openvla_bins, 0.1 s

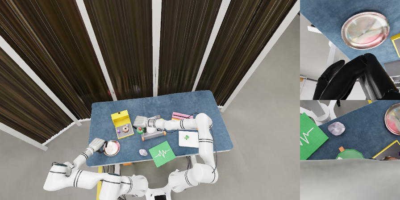R -74 224 1192, -9 81 58, -95 -24 19, 54, tips -21 90 119, -35 133 137, -30 86 77, -42 85 60, -61 80 54. L -343 373 1197, 50 62 60, 34 -78 52, 22, tips 9 94 110, 33 115 140, 31 83 84, 45 84 68, 61 80 58. Camera 1296, -3 -55 -83

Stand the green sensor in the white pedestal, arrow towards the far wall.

138 122 135 128 133 135 96 128 128 128 128 128 128 128 128 128 128 128 128 128 128 128 128 128 128 128 128 128 67 128 128 128 128 128 128 128 128 128 128 128 128 128 128 128
